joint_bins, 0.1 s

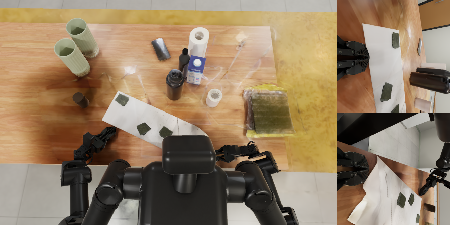R joints 40 -30 -9 -118 3 -14 81, 139 -140 11, -10 85 -51, 99 11 -1, 0. L joints 48 25 32 -112 19 2 -48, 287 364 11, 72 -49 -49, -57 -82 0, 0. Camera 6 41 1210, 30 1 -95, 2 -100 -1

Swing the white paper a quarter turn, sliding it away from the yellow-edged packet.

127 129 130 127 129 129 127 0 127 129 128 128 128 129 129 0
